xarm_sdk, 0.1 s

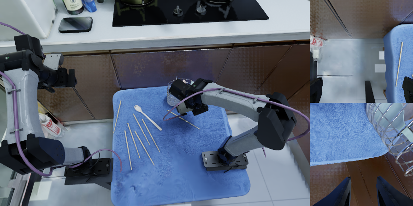R 234 -217 140, 43 -40 -81, 90 30 33, 28. L 274 357 296, 45 1 -89, 1 -100 -1, 90. Camera -186 10 840, 53 -2 -85, -6 -100 -1
right.set_servo_cartesian([234.2, -217.1, 140.1, 157.7, 28.8, 97.1])
right.set_gripper_position(267)
left.set_servo_cartesian([273.8, 357.1, 296.3, -179.7, -27.0, 0.5])
left.set_gripper_position(850)

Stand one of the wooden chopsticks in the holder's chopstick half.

right.set_servo_cartesian([214.8, -209.0, 101.4, 159.6, 8.2, 81.7])
right.set_gripper_position(229)
left.set_servo_cartesian([273.7, 357.0, 296.4, -179.7, -27.0, 0.6])
